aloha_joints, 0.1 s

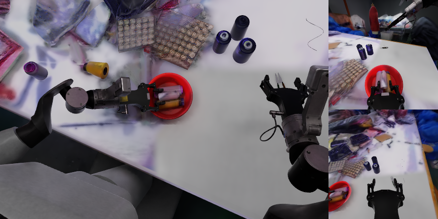R joints -11 32 18 -115 23 53 23, 470 -330 212, 79 23 -57, 27 -96 -1, 71. L joints 10 21 28 -100 -1 15 -31, 344 -26 60, 44 -78 -44, -87 -49 1, 37. Camera 215 -142 856, 12 11 -99, 37 -93 -5
[0.175, 0.368, 0.496, -1.753, -0.009, 0.256, -0.539, 0.52, -0.184, 0.557, 0.306, -2.015, 0.397, 0.923, 0.406, 1.00]

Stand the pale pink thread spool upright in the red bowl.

[0.164, 0.354, 0.504, -1.728, -0.002, 0.246, -0.532, 0.52, -0.184, 0.557, 0.306, -2.015, 0.397, 0.923, 0.406, 1.00]
